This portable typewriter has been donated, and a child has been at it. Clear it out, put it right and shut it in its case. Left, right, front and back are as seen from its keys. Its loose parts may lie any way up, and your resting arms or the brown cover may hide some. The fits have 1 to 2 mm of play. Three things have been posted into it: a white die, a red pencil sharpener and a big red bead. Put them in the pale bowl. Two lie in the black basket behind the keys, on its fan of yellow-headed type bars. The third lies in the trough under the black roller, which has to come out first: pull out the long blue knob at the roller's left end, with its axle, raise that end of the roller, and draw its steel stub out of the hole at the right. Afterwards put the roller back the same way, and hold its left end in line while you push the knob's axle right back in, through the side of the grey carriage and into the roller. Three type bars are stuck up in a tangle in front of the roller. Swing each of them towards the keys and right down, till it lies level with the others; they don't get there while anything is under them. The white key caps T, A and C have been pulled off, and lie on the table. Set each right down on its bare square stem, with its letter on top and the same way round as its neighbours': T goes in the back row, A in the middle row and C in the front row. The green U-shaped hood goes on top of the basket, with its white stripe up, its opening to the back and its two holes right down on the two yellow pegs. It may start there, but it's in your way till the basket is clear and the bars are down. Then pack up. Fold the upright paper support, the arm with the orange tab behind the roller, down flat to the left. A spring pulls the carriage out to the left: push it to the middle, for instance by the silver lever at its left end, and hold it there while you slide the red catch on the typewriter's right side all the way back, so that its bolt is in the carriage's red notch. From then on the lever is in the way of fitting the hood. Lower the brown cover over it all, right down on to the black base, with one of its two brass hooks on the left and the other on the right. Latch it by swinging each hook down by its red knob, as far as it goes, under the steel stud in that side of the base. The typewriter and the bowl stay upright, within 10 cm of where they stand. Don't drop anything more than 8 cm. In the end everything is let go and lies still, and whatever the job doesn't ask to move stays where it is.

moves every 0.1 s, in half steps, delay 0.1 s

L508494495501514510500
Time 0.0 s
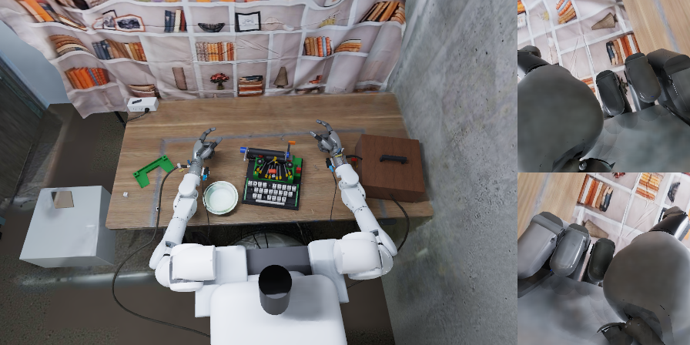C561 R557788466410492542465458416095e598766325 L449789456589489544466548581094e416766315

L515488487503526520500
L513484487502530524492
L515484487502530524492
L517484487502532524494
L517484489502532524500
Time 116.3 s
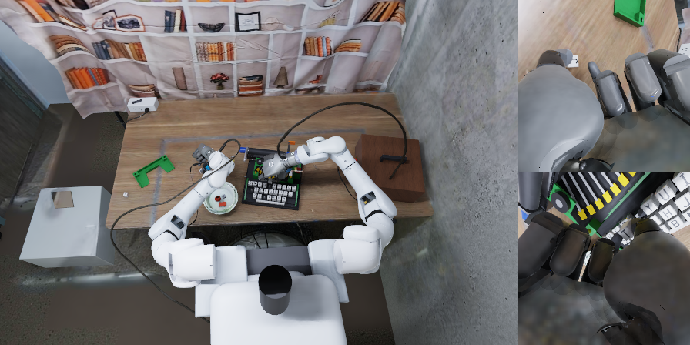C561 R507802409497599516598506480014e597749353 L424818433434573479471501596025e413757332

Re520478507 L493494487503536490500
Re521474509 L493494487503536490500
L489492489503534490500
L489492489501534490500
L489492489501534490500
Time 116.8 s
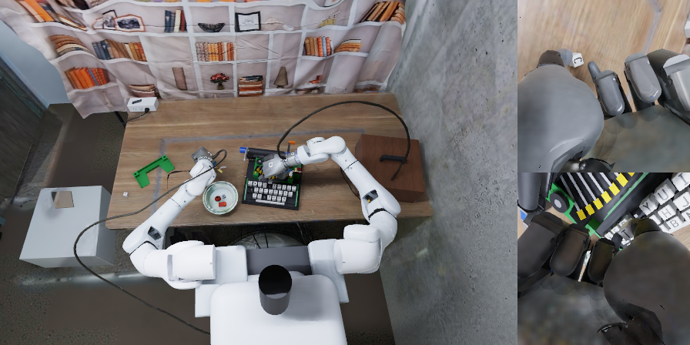C561 R507802409497599516598506480014e600747354 L424817431440580502504501600025e398749320

L489492491501534490500
Re514482507 L487494491499534490500
Re514482507 L485494491497534492500
L483494491497532492500
L484492495497534492500
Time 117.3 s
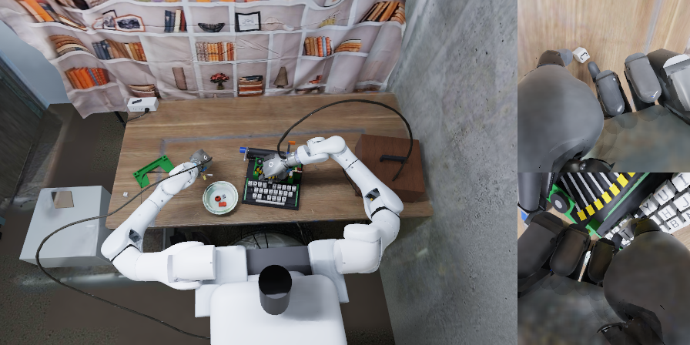C561 R507802409497599516598506480014e601745354 L424816428452586518536500593025e389738315

L484492495495534492500
L484492495495532492500
L486494495495532492500
Re510486505 L484496495493534491500
Re510484507 L486494495493534491500
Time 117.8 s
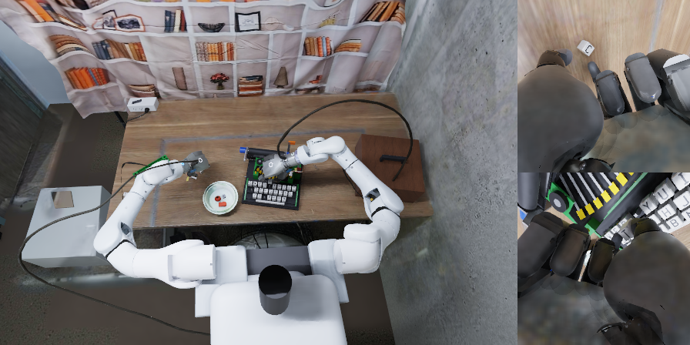C561 R507802409496599516598507480014e601744354 L423815426467591527564500577025e387732320

L490492497493532491500
L492492497493532491500
L492492497491532491500
L494492502494518496500
L498492506
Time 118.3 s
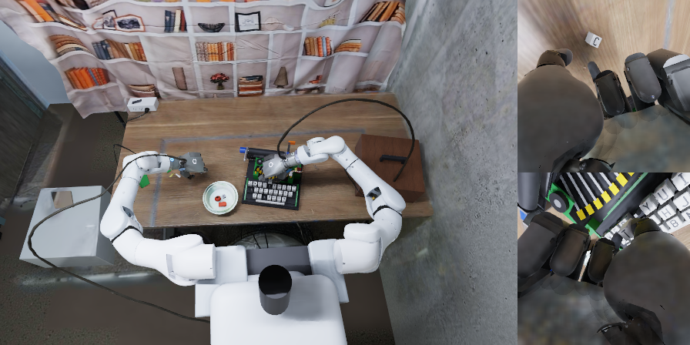C561 R507802409497599516598506480014e602743355 L421814425481594528582500557025e390730330

hold
hold
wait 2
R500514500 L504516524500492500500
R500528500 L511530551500486500500
R502532500 L514532555500486500500
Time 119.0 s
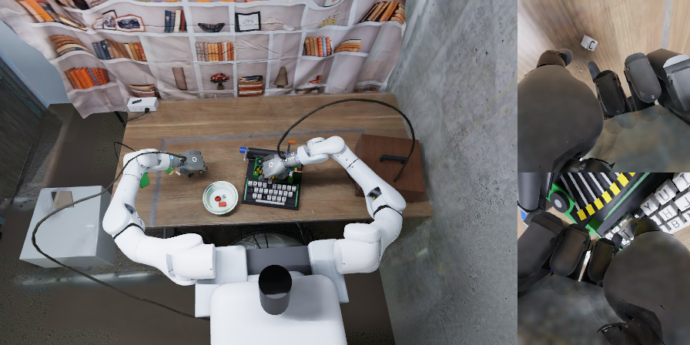C561 R507804410497598517598507480014e602743355 L422817429479594527579500561025e392731334

R500528498 L508534537500490500500
R500524498 L500542522500494500500
R500522496 L499540508
R500520498 L502530502
R500512498e502494504 L500514502
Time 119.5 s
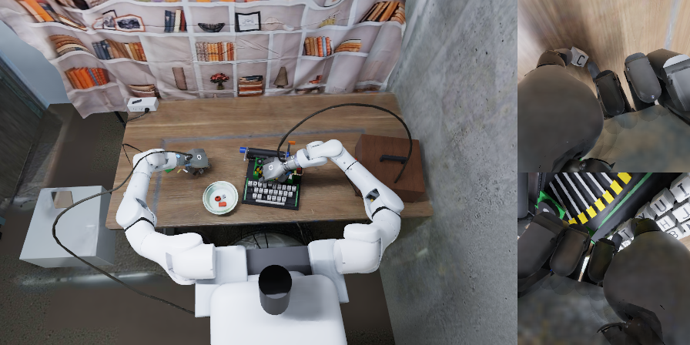C561 R507809410497599517598507480014e601745354 L423825434478594526577500564026e398735339

R500508498e504492504 L500506500
R502504500500498500511 L500502502502500500482
R500502500500498500511 L500500502502500500482
R502504500500500498505 L500500498500500500495
hold
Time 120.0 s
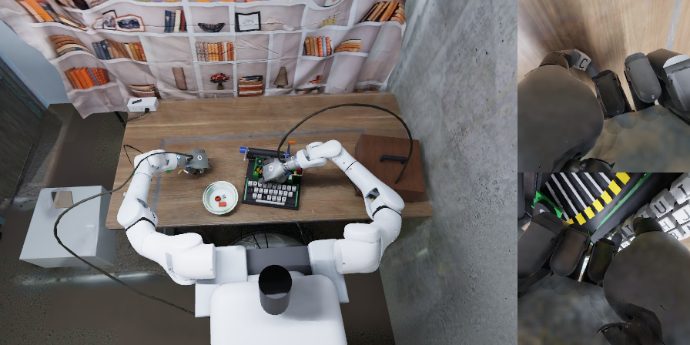C561 R508810410497599516598506480020e602744354 L423826435478594526577500564014e398735340

hold
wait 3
R500488498
R502476498
R507470490
R509472487
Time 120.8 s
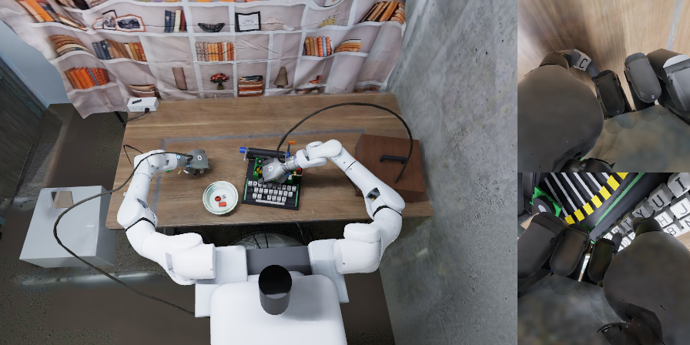C561 R508807408497599516598506480020e603743354 L423826434478594526576500564014e398735340

R507478486
R507484486
R507486490
R507488492
R507490492
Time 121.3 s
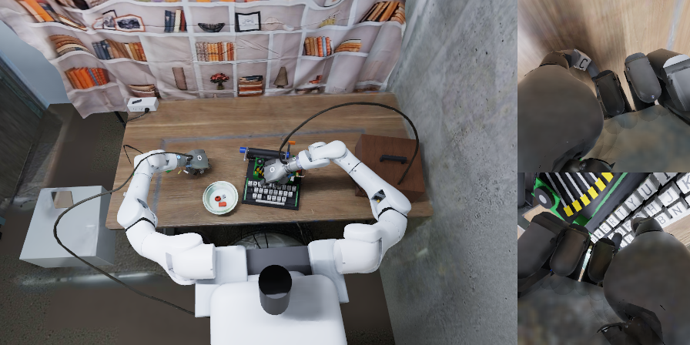C561 R509803404497599516598506481020e606742352 L423826434478594526576500564014e398735340

R507490492
R505490490
R505490492
R504494498
R502496504
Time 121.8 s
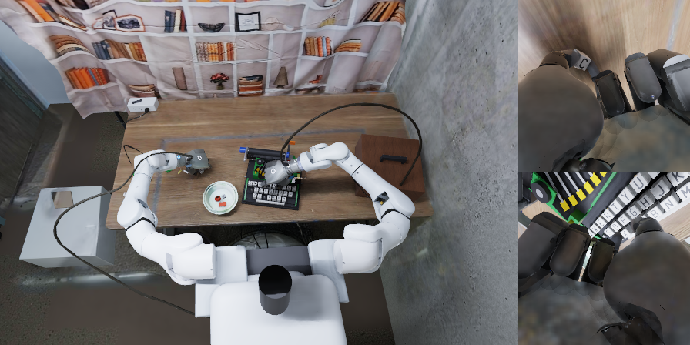C561 R510801401497599516598507481020e608742350 L423826434478594526576500564014e398735340

R502498504
R502498504
R502498504
R502498502
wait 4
R525490514496510504500 L502480498
R550480526494518506500 L506458496500502500500
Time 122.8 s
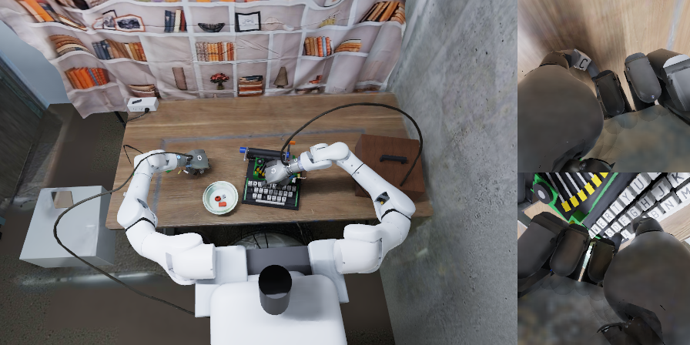C561 R511800402496599515597508478020e610740349 L423825434478594526576500565014e397735339

R566478537494524506500 L510446499
R564478534492524505500 L529446492502510500500
R564478534492524505500 L543448483502516498500
R562478534494522506500 L552450479500518498500
R560480532493522508500 L552452479500518498500
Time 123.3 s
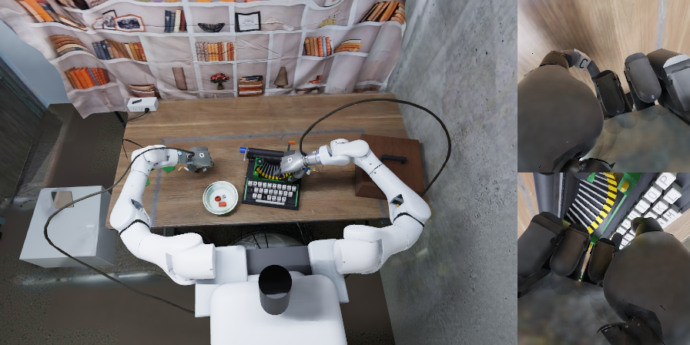C561 R527794410493599509590510459020e618735343 L431813430481594527582500558014e394732337

R560480530493524508500 L556452480502520498500
R562480532494524506500 L556452478502520498500
R537488519496514504500 L535470486502512500500
R539488521496514506500 L537474487502512500500
R551482524493518508500 L548474477500516500500
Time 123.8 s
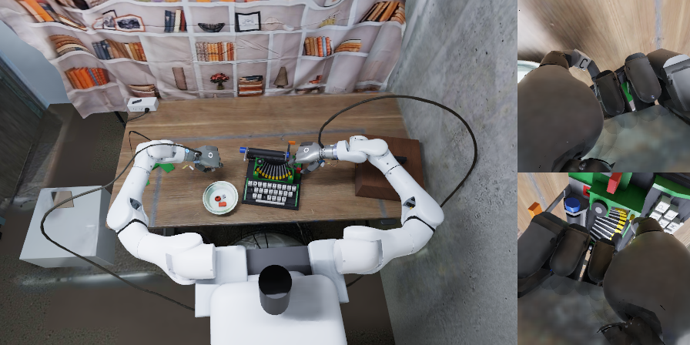C561 R538789416488599505582513444020e623730338 L441805425485594530589499546014e393729337

R566480535496522506500 L562468472500520498500e495480508
R562480534495524508500e512492477 L564478472500520498500e497482510
R562480530495524510500e510496477 L562492470500520500500
R566480533495524510500 L566496466500520498500
R568478535495524508500 L573496465500520498500
